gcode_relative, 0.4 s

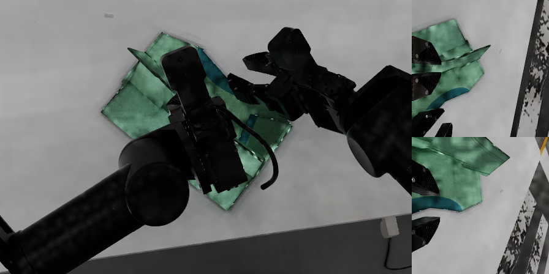R 531 -126 88, 57 48 -67, 61 -79 -4, 32. L 471 -18 166, 58 9 -81, 22 -97 5, 11. Camera 139 8 1161, 26 -4 -96, -17 -99 0

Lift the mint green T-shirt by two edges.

T1 G91 G1 X6.6 Y10.9 Z-20.1 A0.1 B0.4 C0.5 S32.1
T2 G91 G1 X-10.3 Y14.4 Z9.9 A1.3 B1.1 C-0.4 S0.0
